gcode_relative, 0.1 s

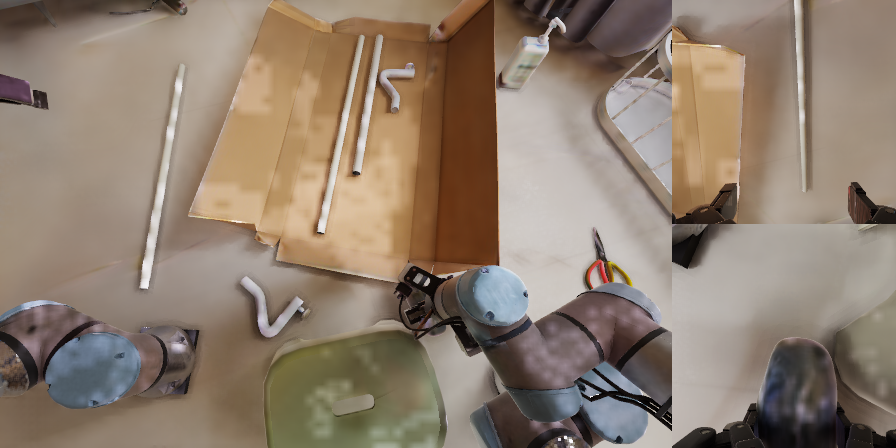R 143 -188 62, 4 2 -100, -41 91 0, 59. L 371 488 431, 50 2 -86, -1 100 1, 88. Camera 76 1 756, 35 4 -94, 5 -100 -2

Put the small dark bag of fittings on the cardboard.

T1 G91 G1 X0.0 Y0.0 Z1.3 A0.0 B0.0 C0.0 S19.0
